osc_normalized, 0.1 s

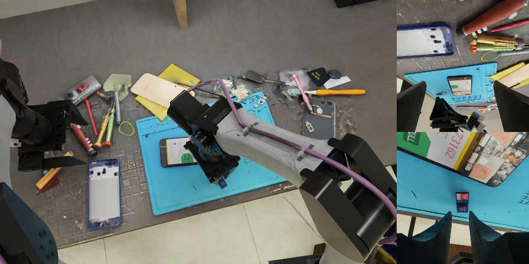R 236 -33 31, 1 2 -100, 41 -91 -1, 21. L 329 256 104, 3 -16 -99, 100 -8 5, 86. Camera 50 38 809, 36 -5 -93, -13 -99 0

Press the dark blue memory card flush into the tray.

[0.000, 0.000, 0.000, 0.000, 0.000, 0.000, 0.49, 0.000, 0.000, 0.000, 0.000, 0.000, 0.000, -1.00]
